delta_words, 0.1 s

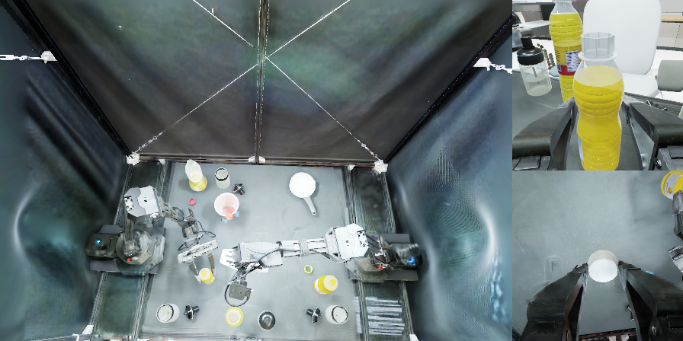R -13 1029 149, 1 100 0, -98 1 21, 29. L -159 1135 116, 38 1 -92, -92 -1 -38, 43. Camera 1250, 2 90 44, 100 -2 0

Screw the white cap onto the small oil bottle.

R right 0 close 29 L right 43 down 1 away 9 ccw 8 close 19
